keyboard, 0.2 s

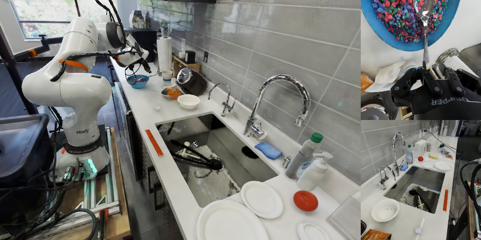R -227 488 1403, 35 80 49, -32 -39 86, 41. Camera 787, 3 57 82, 100 -5 0

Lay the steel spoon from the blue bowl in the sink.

> d1 x1
